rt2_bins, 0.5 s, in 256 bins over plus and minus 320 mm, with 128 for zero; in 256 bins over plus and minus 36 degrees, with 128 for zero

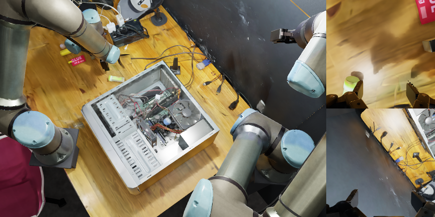R 256 -349 623, 49 0 -87, 0 100 0, 88. L 494 324 42, -11 -8 -99, 96 23 -13, 74. Camera -298 -14 1329, 40 2 -92, 7 -100 1

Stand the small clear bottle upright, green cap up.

0 128 128 128 128 128 128 0 108 112 140 74 96 92 39
